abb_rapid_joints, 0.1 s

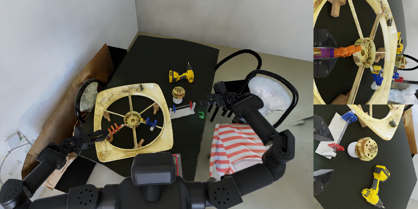R joints -107 -76 106 -93 -77 37 26, 597 -353 205, 56 44 -70, 62 -79 0, 58. L joints -94 99 -119 -109 61 -3 -34, 425 311 111, 53 -68 -51, -79 -62 0, 18. Camera -105 -22 1185, 57 -1 -82, -4 -100 -2
T_ROB_R: MoveAbsJ [-107.5,-75.7,105.8,-92.9,-77.4,37.2,26.3], vmax, fine, tool0;
T_ROB_R: g_MoveTo 58.5;
T_ROB_L: MoveAbsJ [-94.0,98.9,-118.8,-109.4,61.0,-3.2,-33.5], vmax, fine, tool0;
T_ROB_L: g_MoveTo 18.1;

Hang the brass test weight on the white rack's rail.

T_ROB_R: g_MoveTo 59.9;
T_ROB_L: MoveAbsJ [-94.0,99.1,-118.9,-109.5,61.0,-3.6,-33.3], vmax, fine, tool0;
T_ROB_L: g_MoveTo 0.0;
